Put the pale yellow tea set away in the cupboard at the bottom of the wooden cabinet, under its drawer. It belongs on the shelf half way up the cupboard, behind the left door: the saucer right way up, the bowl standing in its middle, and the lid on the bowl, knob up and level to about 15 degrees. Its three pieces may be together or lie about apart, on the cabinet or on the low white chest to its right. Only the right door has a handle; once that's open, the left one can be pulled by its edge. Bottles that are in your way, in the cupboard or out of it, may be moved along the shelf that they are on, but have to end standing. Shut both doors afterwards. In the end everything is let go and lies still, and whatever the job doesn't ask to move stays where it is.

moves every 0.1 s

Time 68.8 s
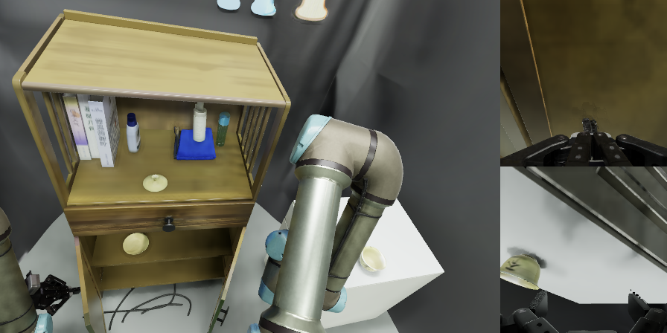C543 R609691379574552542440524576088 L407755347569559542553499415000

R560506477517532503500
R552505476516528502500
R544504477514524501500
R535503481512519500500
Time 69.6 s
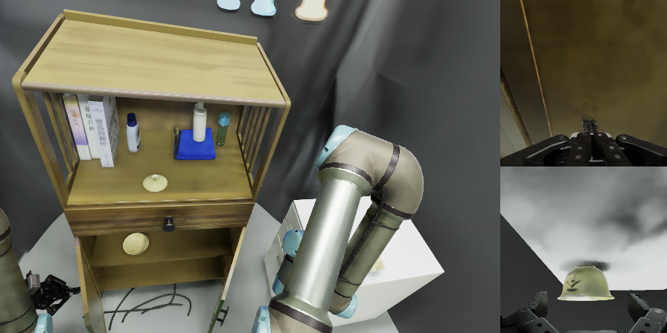C543 R632693367587546518480500598088 L407755347569559542553499415000

hold
hold
hold
R506503501
R511505503
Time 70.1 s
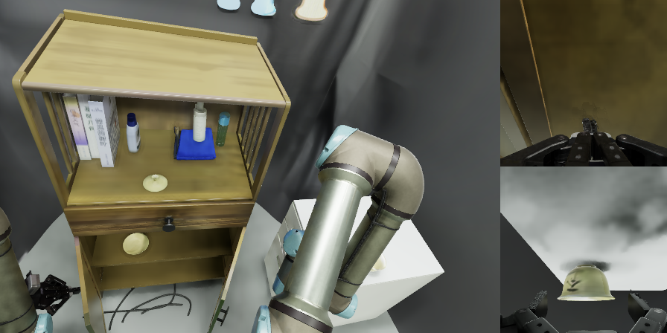C543 R633694367587545517480500598088 L407755347569559542553499415000

R515508504
R511506503
R511507502
R512507503
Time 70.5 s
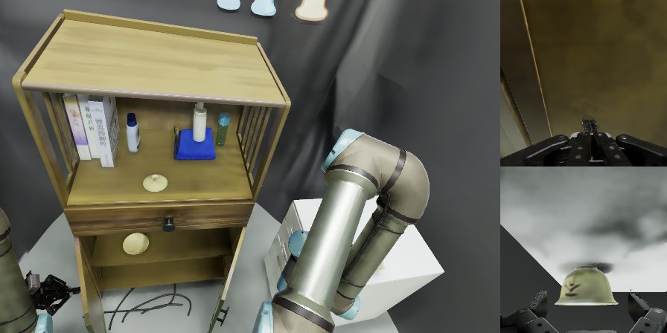C543 R638696368587545517480500598088 L407755347569559542553499415000

R514508503
R514508503
R510506502
R510507503
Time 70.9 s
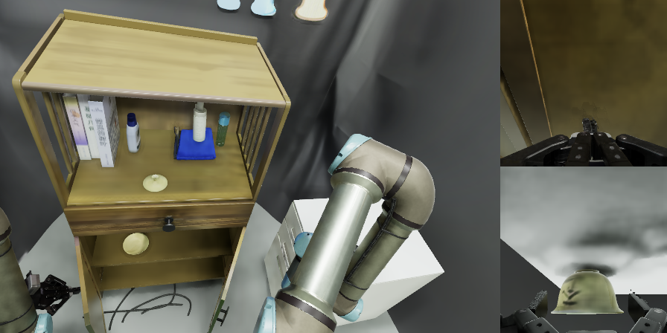C543 R642698369587545517480500598088 L407755347569559542553499415000

R511507503
R514508503
R512507502
R511507502
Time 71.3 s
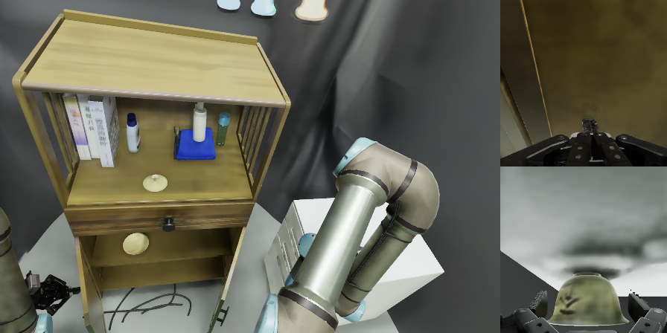C543 R647700370587545517480500598088 L407755347569559542553499415000

R511507503
R511507503
R509506502
R505504501
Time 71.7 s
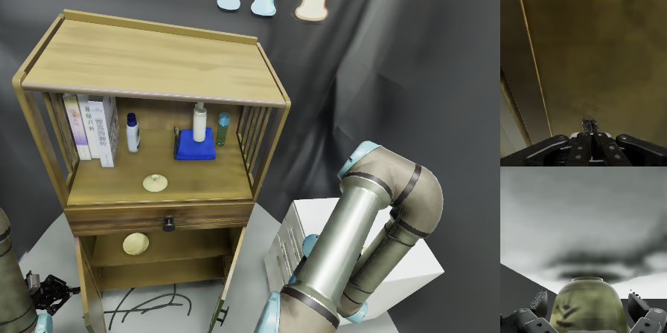C543 R650702371587545517480500598088 L407755347569559542553499415000

R502502500
R500501500500500500460
R500501500500500500460
R500501500500500500460
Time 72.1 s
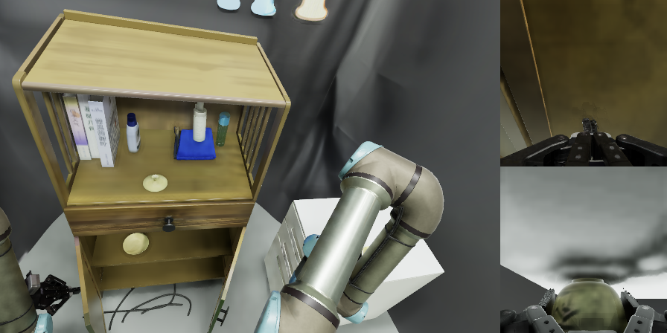C543 R651703371587545517480500598074 L407755347569559542553499415000

R499501500500500500460
R499501500500500500460
R500500500500500500460
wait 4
R500491500
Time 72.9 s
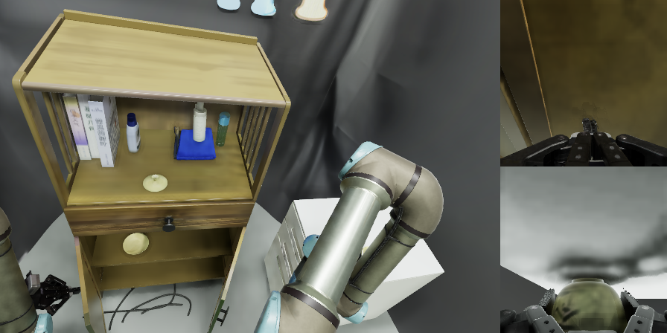C543 R651703371587545517480500598074 L407755347569559542553499415000

R500482500
R500475500
R500475500
R500484500
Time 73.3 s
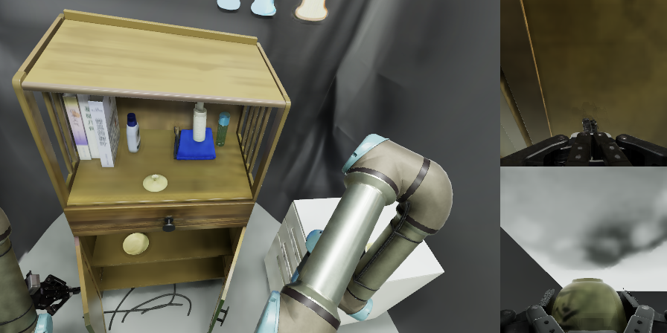C543 R651695371587546517480500598074 L407755347569559542553499415000

R500492500
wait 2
R497499502
R488499507500497500490
R473500514500494500490
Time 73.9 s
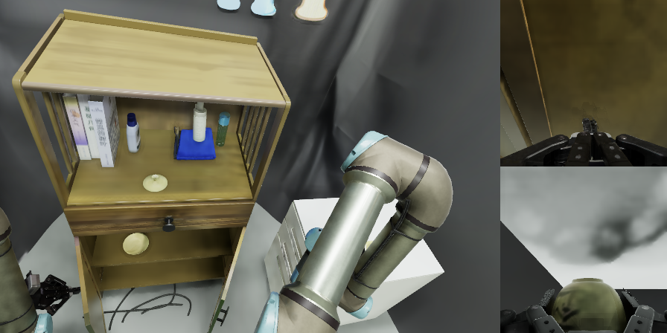C543 R648694372587546519479500598074 L407755347569559542553499415000

R457501521500491501490
R442502525499489501490
R429502526498486501490
R417501526499484500490
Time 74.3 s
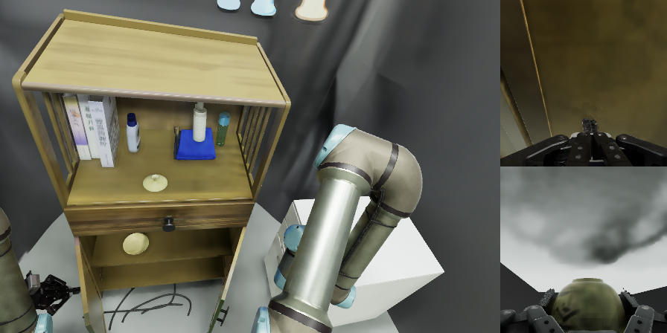C543 R627695382583547531464501593074 L407755347569559542553499415000

R407501522499482500490
R398501517499481500490
R392502508498479499490
R388501500499478499490
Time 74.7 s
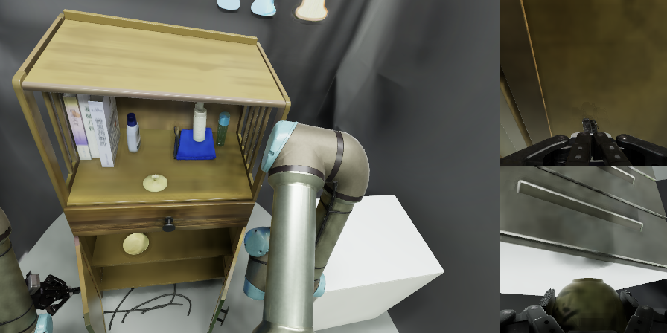C543 R590695389573547550442503582074 L407755347569559542553499415000

R387500490499478499490
R388501480498478499490
R391499472499477498490
R396499463499477498490
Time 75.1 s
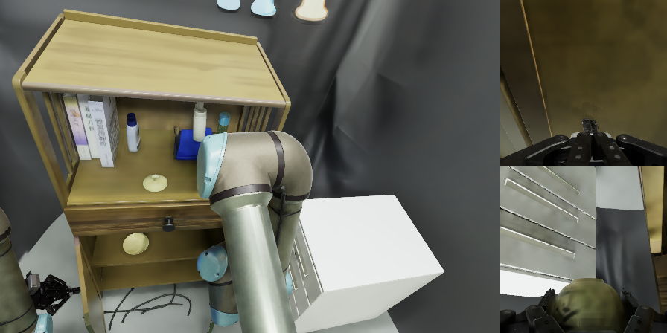C543 R549695383557547568422505562074 L407755347569559542553499415000

R403498456500478498490
R413499451500479498490
R422497450501480498490
R433498449501482498490
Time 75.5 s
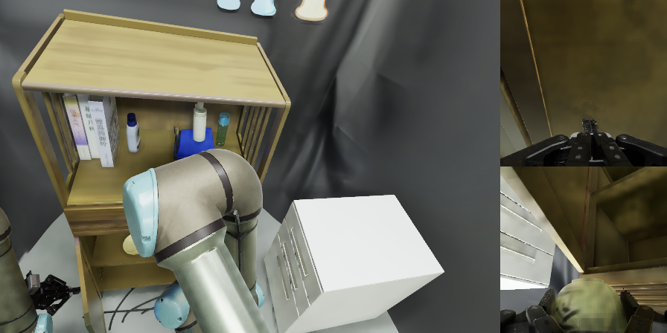C543 R518695367538545581408507539074 L407755347569559542553499415000

R444498451500484498490
R455498456501486498490
R465497463501488499490
R475498471501491499490
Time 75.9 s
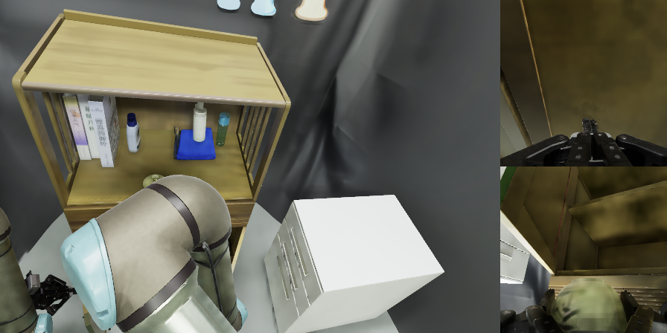C543 R501694352525544586403509523074 L407755347569559542553499415000

R485499482500495500490
R494500492
R499500498
hold
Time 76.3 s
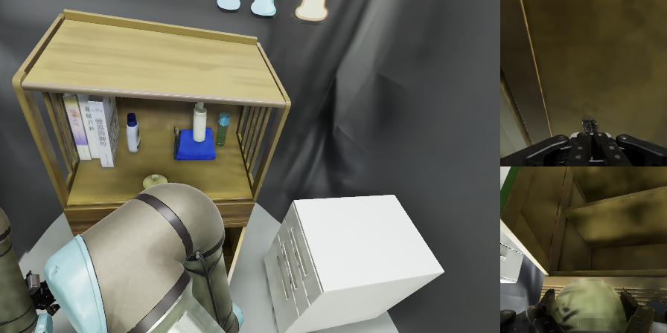C543 R498694349522544587402509520074 L407755347569559542553499415000

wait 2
R497503502
R489511507499498500490
R476525515498497501490
R464538523497495502490
R454548531496494502490
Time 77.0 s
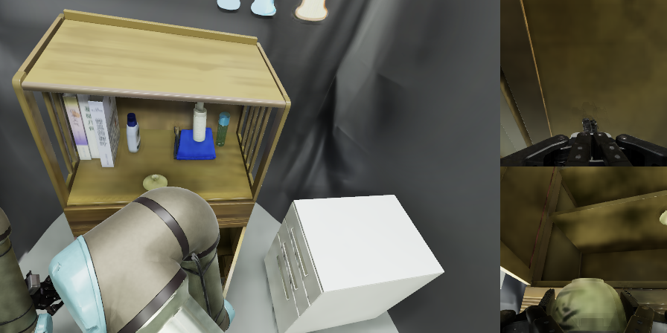C543 R489703355517546587402507516074 L407755347569559542553499415000

R447555537496491502490
R442560541496490503490
R439562544497489503490
R439562546498488503490
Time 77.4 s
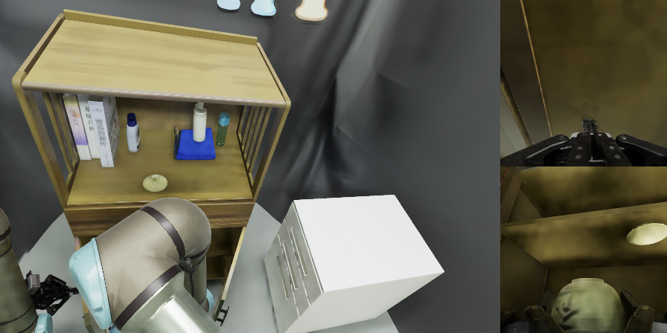C543 R468725371505550586400504503074 L407755347569559542553499415000

R440559547499487503490
R444555546500487503490
R448549544501487503490
R455544540502487502490
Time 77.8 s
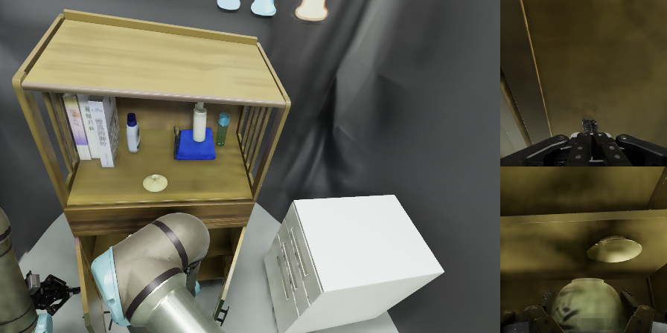C543 R449744388488550586401500486074 L407755347569559542553499415000

R461537536503488501490
R468530530503490501490
R475523524503491501490
R483517517502493501490
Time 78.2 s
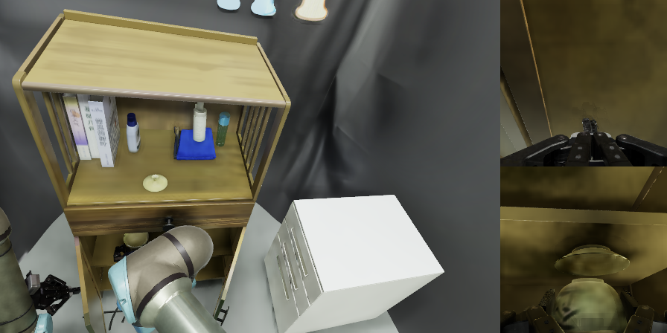C543 R438754399477546585403500474074 L407755347569559542553499415000

R490510511502496500490
R496504505
R499502502
hold
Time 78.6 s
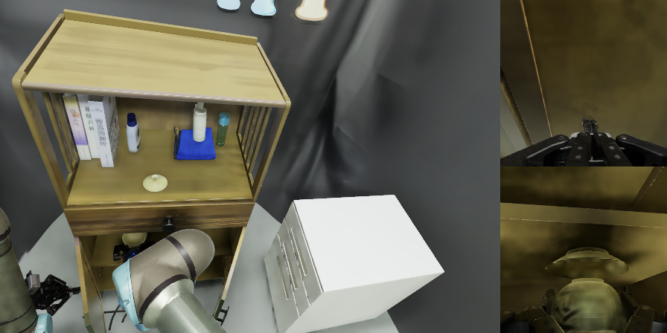C543 R436756401475545586404500472074 L407755347569559542553499415000

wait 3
R500501500
R500502500
R500503500
R500503500
R500503500
R500503500
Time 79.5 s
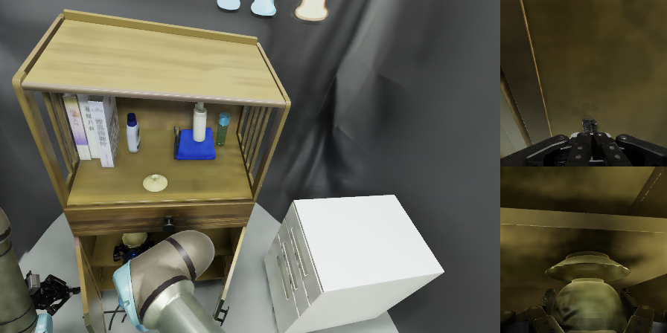C543 R436757401475545586404500472074 L407755347569559542553499415000

R500503500
R500503500
R500503500
R500503500
